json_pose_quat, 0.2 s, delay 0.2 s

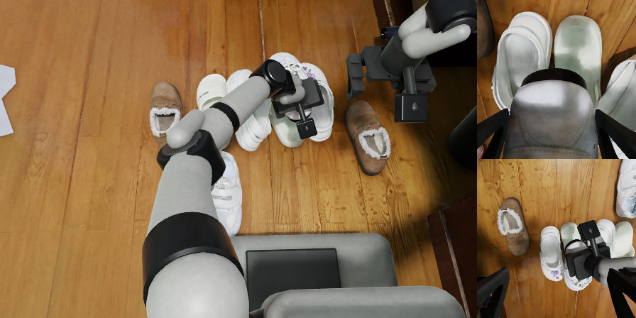R 395 -138 447, -3 4 -100, -1 100 4, 89. L 536 -57 176, 23 -24 -94, -18 94 -28, 77. Camera 50 128 988, 38 -2 -92, -3 -100 1
{"right": {"position": [0.395, -0.138, 0.447], "rotation": [0.014, 0.003, -1.000, -0.020], "gripper": 0.089}, "left": {"position": [0.536, -0.057, 0.176], "rotation": [0.105, -0.106, 0.980, -0.132], "gripper": 0.077}}

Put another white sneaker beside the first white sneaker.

{"left": {"position": [0.541, -0.063, 0.284], "rotation": [0.073, -0.065, 0.995, -0.011], "gripper": 0.036}}
